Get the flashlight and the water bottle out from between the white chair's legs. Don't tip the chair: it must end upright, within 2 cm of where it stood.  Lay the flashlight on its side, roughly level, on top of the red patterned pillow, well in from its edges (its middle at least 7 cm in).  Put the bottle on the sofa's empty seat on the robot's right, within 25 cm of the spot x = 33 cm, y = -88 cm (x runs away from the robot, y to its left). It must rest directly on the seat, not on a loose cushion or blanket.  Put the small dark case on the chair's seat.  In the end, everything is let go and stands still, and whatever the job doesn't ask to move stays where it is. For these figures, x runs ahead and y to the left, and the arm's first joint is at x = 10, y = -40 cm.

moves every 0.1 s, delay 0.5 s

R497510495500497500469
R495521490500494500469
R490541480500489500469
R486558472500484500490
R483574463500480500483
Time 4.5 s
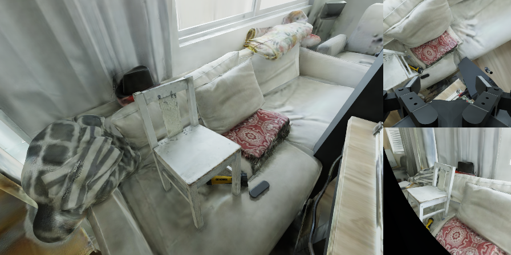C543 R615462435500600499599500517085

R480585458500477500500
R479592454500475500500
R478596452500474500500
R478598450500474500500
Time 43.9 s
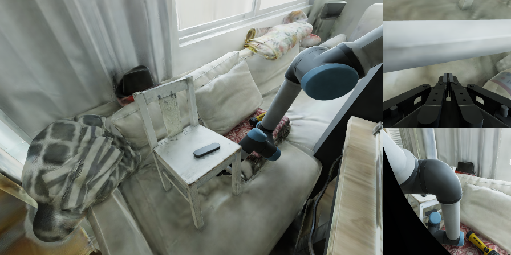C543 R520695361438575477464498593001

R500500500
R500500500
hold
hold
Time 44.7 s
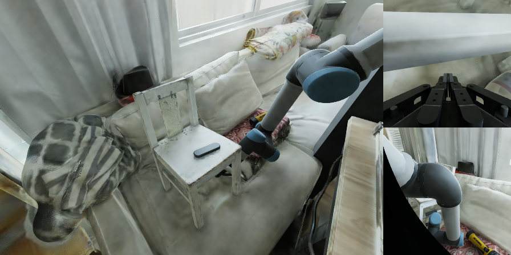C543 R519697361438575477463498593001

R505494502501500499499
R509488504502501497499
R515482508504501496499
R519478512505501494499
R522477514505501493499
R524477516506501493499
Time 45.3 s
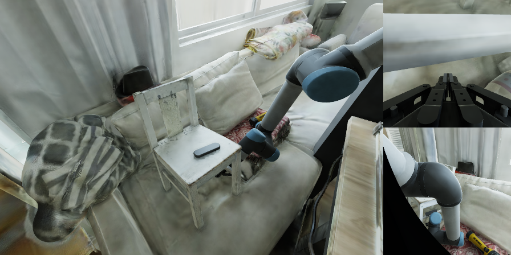C543 R519697361438575476463499593001

R525478517506501492499
R526480517506501492499
R527482518506501492499
R528483519506501492499
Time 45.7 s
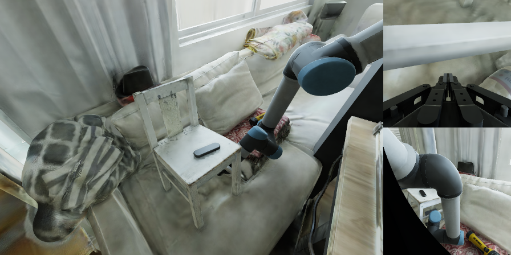C543 R522693362441578478463498593001

R531484522506501491499
R534483524507501490499
R533485523506501490499
R530486522506501491499
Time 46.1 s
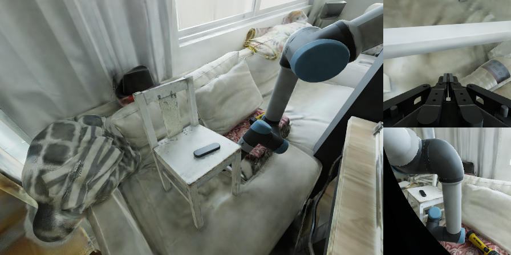C543 R528688365446582482463497593001

R521490516504501493499
R514494511503501496499
R507497507502501498499
R504499504
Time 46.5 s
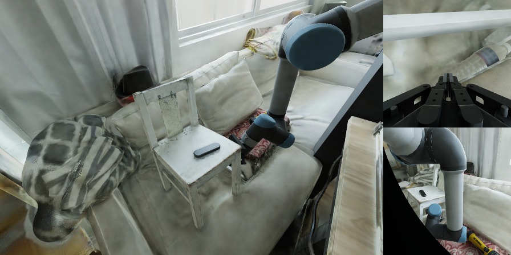C543 R536684370452587486464495593001

R501499503
R500499503
R500499502
hold
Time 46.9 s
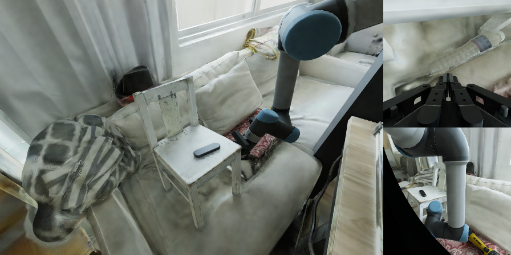C543 R542682374458590489464495593001

hold
hold
hold
hold
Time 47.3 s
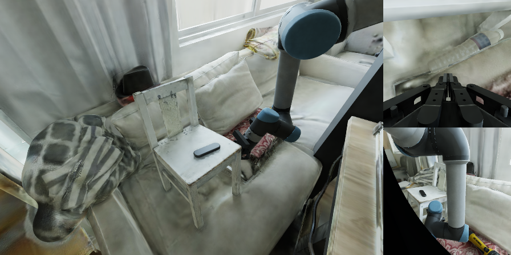C543 R542681374458590490464494593001

R500502500
R500503500
R500504500
R500505499
R502505499
R503506499
R503506499
R503507499
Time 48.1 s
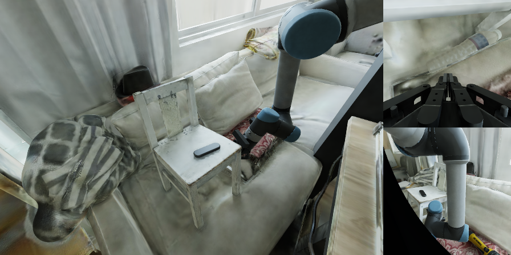C543 R542681375458590490464493593001

R503507499
R504507498
R504507498
R504507498
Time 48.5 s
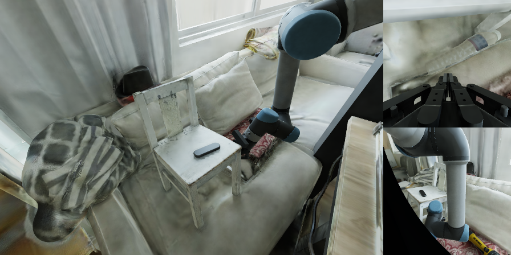C543 R541682375458590491465493593001

R504507498
R504508498
R504507498
R504507498
